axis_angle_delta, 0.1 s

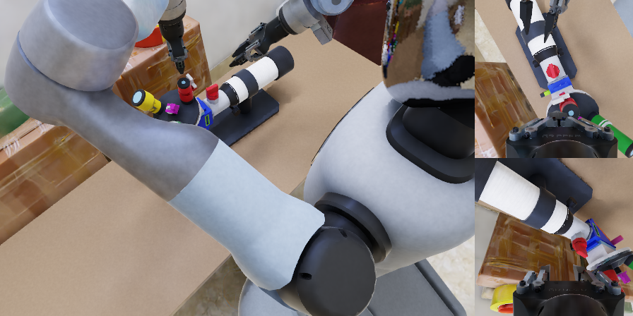R 486 -149 714, 54 44 -71, -55 83 9, 37. L 522 -8 752, 5 -7 -100, -87 50 -7, 0. Camera -15 357 1415, 36 -37 -86, -72 -70 0

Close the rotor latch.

right position: 0.0 0.0 0.0; rotation: 0.85 -0.09 -0.51 0.1; gripper: 3.7
left position: 0.0 -0.1 -0.5; rotation: 0.03 0.71 0.70 0.8
